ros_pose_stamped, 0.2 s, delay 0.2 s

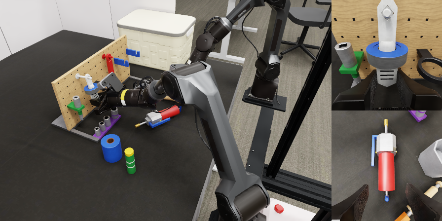R 291 -94 77, 29 42 -86, 82 -58 -1, 62. L 541 61 108, 95 -4 -32, -4 -100 0, 30. Camera 50 620 639, 29 -71 -64, -93 -38 1
right_pose: {position: {x: 0.2909, y: -0.0942, z: 0.0770}, orientation: {x: -0.856, y: -0.443, z: -0.235, w: 0.126}}
right_gripper: {position: 0.0624}
left_pose: {position: {x: 0.5409, y: 0.0608, z: 0.1082}, orientation: {x: 0.813, y: -0.017, z: 0.581, w: 0.011}}
left_gripper: {position: 0.0297}

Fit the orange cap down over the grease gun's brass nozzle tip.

right_pose: {position: {x: 0.3035, y: -0.0694, z: 0.0403}, orientation: {x: -0.853, y: -0.447, z: -0.238, w: 0.126}}
left_pose: {position: {x: 0.5545, y: 0.0609, z: 0.1064}, orientation: {x: 0.814, y: -0.015, z: 0.581, w: 0.011}}
left_gripper: {position: 0.0000}
